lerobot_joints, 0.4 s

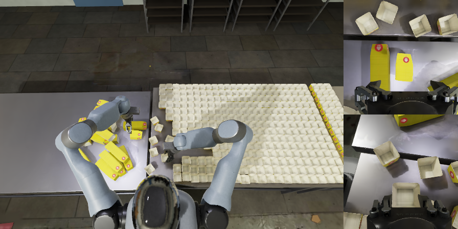R joints -126 -69 66 109 76 -17 -16, 358 -4 83, -4 34 -94, 99 14 0, 55. L joints 120 64 -62 -76 -55 22 57, 558 233 171, 0 1 -100, -100 -1 0, 103. Camera -5 -44 1328, 50 -1 -87, -2 -100 0
{"right_j1.pos": -125.9, "right_j2.pos": -69.3, "right_j3.pos": 65.9, "right_j4.pos": 109.3, "right_j5.pos": 75.6, "right_j6.pos": -16.7, "right_j7.pos": -16.3, "right_grip.pos": 53, "left_j1.pos": 119.7, "left_j2.pos": 64.3, "left_j3.pos": -61.5, "left_j4.pos": -75.7, "left_j5.pos": -55.4, "left_j6.pos": 21.9, "left_j7.pos": 57.1, "left_grip.pos": 99}

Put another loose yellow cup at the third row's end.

{"right_j1.pos": -124.4, "right_j2.pos": -67.8, "right_j3.pos": 67.2, "right_j4.pos": 110.4, "right_j5.pos": 75.5, "right_j6.pos": -18.3, "right_j7.pos": -17.6, "right_grip.pos": 51, "left_j1.pos": 119.7, "left_j2.pos": 64.3, "left_j3.pos": -61.5, "left_j4.pos": -75.7, "left_j5.pos": -55.4, "left_j6.pos": 21.9, "left_j7.pos": 57.1, "left_grip.pos": 100}
